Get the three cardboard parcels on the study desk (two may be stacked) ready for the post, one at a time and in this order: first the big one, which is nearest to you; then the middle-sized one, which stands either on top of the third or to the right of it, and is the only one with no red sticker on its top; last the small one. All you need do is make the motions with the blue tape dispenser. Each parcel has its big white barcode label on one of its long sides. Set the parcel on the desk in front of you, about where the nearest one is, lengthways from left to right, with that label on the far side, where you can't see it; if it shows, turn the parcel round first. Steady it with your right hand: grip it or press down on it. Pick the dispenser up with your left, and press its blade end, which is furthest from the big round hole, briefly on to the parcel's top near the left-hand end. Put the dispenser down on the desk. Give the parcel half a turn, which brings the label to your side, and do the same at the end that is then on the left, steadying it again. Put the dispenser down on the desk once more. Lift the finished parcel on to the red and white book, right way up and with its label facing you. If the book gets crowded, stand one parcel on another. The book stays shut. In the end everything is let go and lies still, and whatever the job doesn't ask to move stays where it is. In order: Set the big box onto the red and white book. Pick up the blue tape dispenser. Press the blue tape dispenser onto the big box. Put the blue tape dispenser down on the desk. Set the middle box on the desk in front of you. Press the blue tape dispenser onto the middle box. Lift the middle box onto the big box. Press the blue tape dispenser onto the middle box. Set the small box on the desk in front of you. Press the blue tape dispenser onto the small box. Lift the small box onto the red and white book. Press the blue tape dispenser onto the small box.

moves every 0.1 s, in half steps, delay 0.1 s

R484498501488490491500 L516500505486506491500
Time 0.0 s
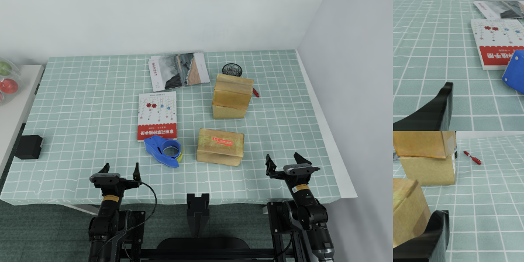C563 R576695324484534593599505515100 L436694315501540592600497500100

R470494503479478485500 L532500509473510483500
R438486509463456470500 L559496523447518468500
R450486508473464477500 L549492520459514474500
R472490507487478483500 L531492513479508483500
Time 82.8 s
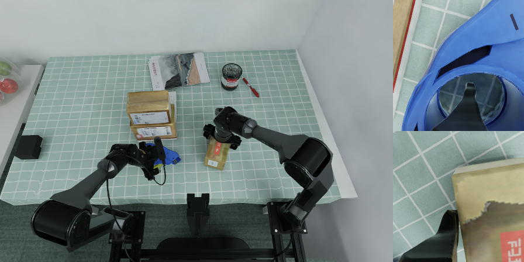C563 R524711342496600506585507448083 L465715323523596517532509406063

R517508483446594548500 L503512474505514486500
R513508483449588560500 L503514474503514488500
R509508480453584566500 L503512478500512490500
R505506484465576576500 L503510486500506494500
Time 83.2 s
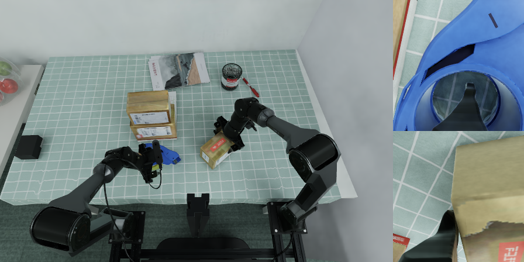C563 R526711340463592488545506411084 L465716320531593518526509404063

R500504490472572581500 L501508488
R500502494482562579500 L499508488
R500500498491554574500 L499506488
R500498500497542560500 L498506490496500500460
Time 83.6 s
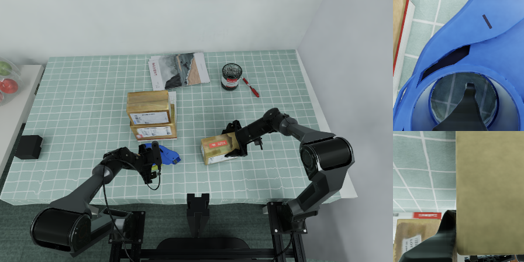C563 R526710340422562501503506400083 L466716320533593518525510404056

R500498500500532552500 L500506492496500500460
R502500498498522534500 L500504494496500500460
R502500496499514522500 L500504492496500500479
R502502496497508512500 L500504494498500500490
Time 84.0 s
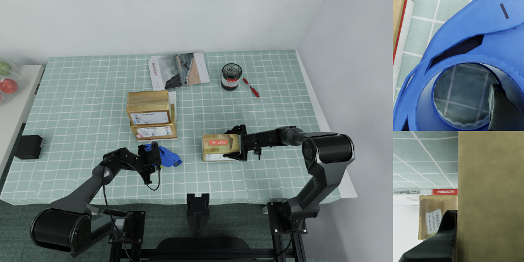C563 R526709340413547511491507401083 L465716320533593518526510404020

R502502496496504506500 L500502496498502500490
R502504494496502504500 L500502496498502500490
R502504494494502504500 L500502496
R502504494494502502500
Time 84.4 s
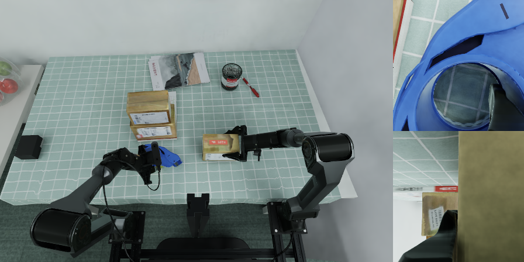C563 R526709341412546512490507401083 L465716320533593518526510404020

R502504494 L500502496
R502504496
R502502496
hold
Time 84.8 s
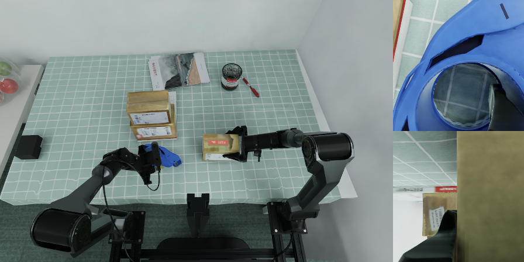C563 R526709340412545512489506401083 L465716320533593518525510404020

hold
hold
hold
R500500498500494500500 L502484498
R500500498500492500500 L504468498
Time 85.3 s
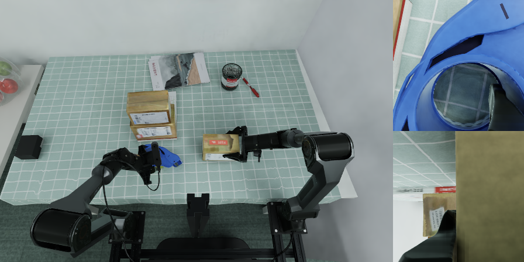C563 R527709340412545512489505401083 L465716319533593517525509404020

R500500500502490500500 L518424497
R500500502502488500500 L530382503
R498498504502492500469 L558358507516504509490
R500498504502494500469 L580356506523510517490
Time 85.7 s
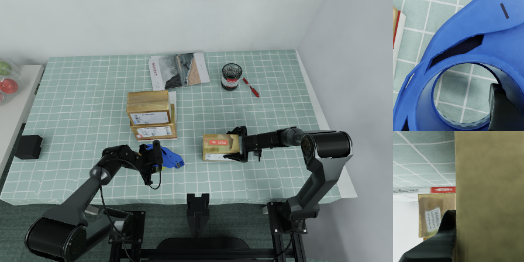C563 R527709340411545508493504400077 L470704316532594511522504403020

R498498504502496500476 L606372509533516528490
R498498504502498500478 L619384517543522532490
R498498504502498500478 L614410557547524534490
R498498504502498500478 L602430595549526534490
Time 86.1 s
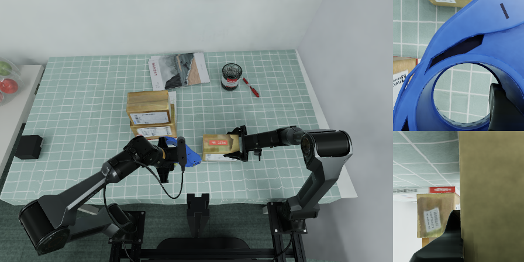C563 R526709340411545507494504400075 L488688315514597522505521402020

R500500502 L569446623543524528490
L540452634535522522490
L522464599526516511490
L515476569518510503490
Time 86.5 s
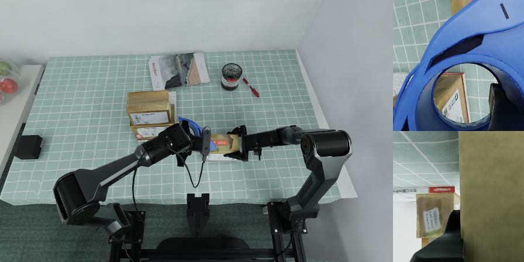C563 R526709340411545506495504400075 L496686332501594534489534407020

L514496539514504497490
L519510527512504493490
L519520525512504493490
L515528521510502494490
